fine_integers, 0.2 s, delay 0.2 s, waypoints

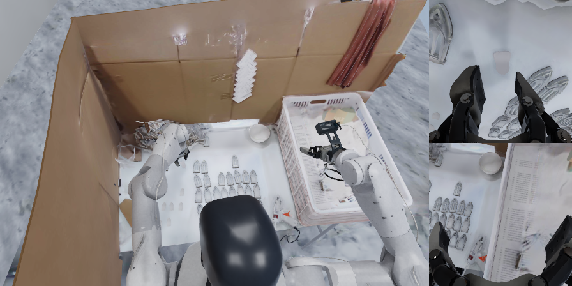R 455 -344 384, 77 21 -60, 26 -97 -2, 126. L 585 224 42, 5 3 -100, 47 -88 0, 39. Camera -90 34 1214, 56 1 -83, 0 -100 -1
45529,-34444,38377,-26757,-3370,-13390,12620,58541,22364,4165,-30326,-7637,-811,3896

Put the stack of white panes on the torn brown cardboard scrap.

45529,-34444,38377,-26757,-3370,-13390,12620,58621,22281,3769,-30315,-7593,-745,3789
